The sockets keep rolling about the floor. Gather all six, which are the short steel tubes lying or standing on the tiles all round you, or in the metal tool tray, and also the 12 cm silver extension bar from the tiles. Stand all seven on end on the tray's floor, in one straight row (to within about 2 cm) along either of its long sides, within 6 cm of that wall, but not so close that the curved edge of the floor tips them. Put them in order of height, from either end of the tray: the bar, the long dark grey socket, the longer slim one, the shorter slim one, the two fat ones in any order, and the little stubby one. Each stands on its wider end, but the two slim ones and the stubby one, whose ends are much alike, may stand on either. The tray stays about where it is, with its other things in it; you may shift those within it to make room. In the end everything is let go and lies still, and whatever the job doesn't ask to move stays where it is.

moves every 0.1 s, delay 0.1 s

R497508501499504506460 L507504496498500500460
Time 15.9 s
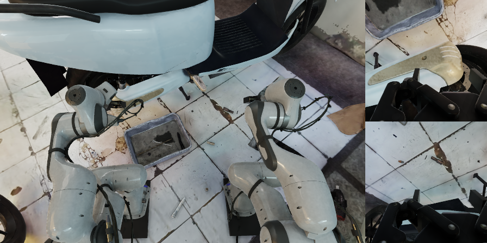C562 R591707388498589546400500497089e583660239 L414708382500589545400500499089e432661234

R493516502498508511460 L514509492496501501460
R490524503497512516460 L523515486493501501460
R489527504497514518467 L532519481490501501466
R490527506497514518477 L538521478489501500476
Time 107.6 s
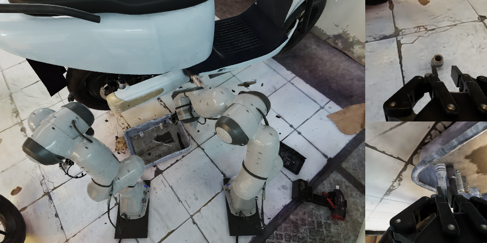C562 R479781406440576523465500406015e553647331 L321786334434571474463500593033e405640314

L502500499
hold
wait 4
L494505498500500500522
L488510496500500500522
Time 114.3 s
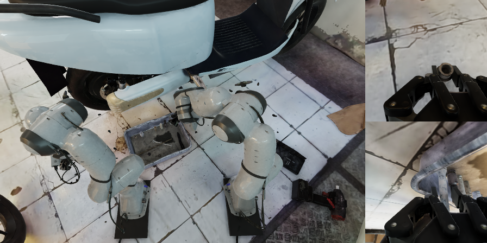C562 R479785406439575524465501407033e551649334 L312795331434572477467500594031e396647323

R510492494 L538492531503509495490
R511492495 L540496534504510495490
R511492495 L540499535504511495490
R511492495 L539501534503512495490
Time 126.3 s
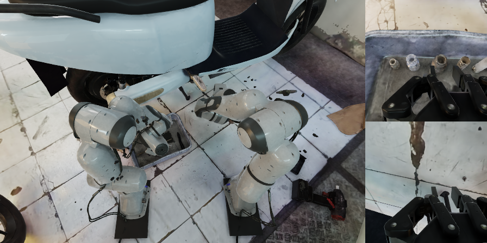C562 R544766426486587548425522438033e571637319 L448793385468573560590503544038e439638319

L546499483487498502500
L548501487483498501500
L549500489479497500500
L544498493476497498500
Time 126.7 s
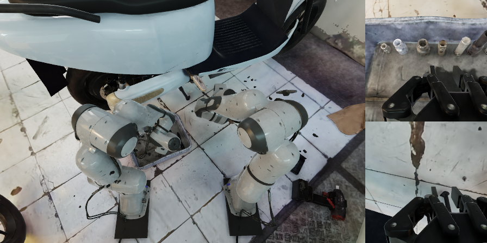C562 R544766426486587548425522438033e571637319 L461790381465580549588511546038e441637314

L539497496475498496500
L524497503474498494500
L511497507474499493500
L485487508478500490500
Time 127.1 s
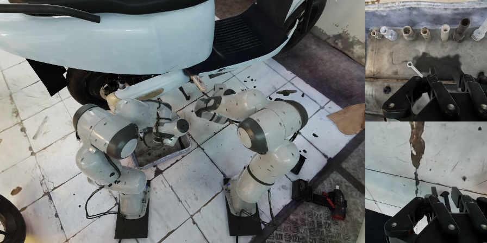C562 R544766426486587548425522438033e571637319 L471788380467591525587519545038e441637314

L463477508484501488500
L447464502493502486500
L439453494501502485500
L440449485506502486500
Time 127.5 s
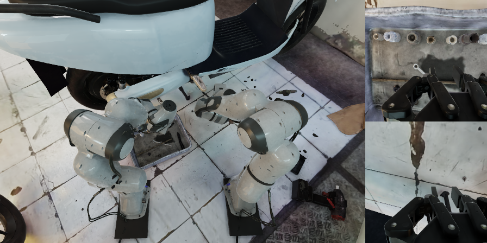C562 R544766426486587548425522438033e571637319 L463783384481598507589515542038e437636307

L445449479508503487500
L465464479507502491500
L484479480505502495500
L497492483502501498500
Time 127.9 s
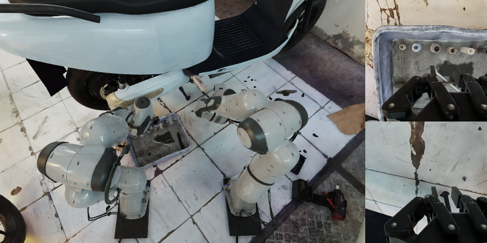C562 R544766426486587548425522438033e571637319 L447769382493599515591500542038e430635284

L503499487
L503502490
L501502491
L500501493
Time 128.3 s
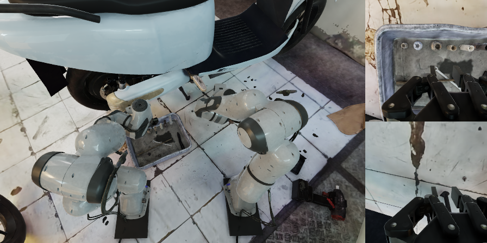C562 R544766426486587548425522438033e571637319 L448769380494599515591500541038e429635279

L499500495
L499499497
L499499498
hold
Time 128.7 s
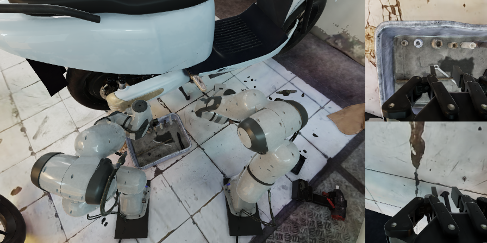C562 R544766426486587548425522438033e571637319 L448769379494599515591500541038e428636278

hold
hold
hold
hold
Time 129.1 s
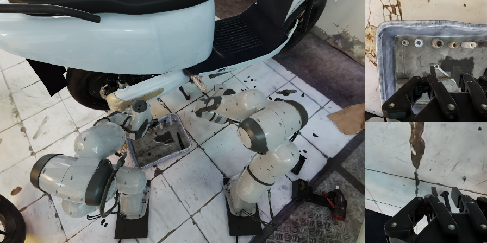C562 R544766426486587548425522438033e571637319 L447769378494599515591500541038e428636277

hold
hold
hold
hold
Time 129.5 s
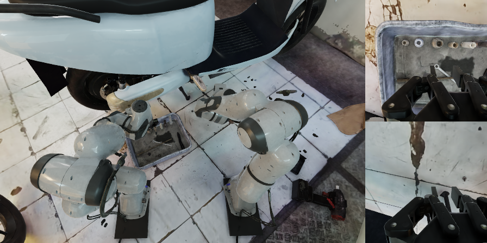C562 R544766426486587548425522438033e571637319 L447769378494599515591500541038e428636277

hold
hold
hold
hold
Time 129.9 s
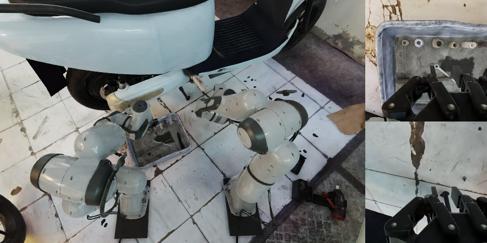C562 R544766426486587548425522438033e571637319 L447769378494599515591500541038e428636277

hold
hold
hold
hold
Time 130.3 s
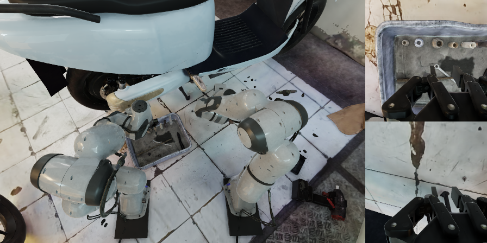C562 R544766426486587548425522438033e571637319 L447769378494599515591500541038e428636277

done
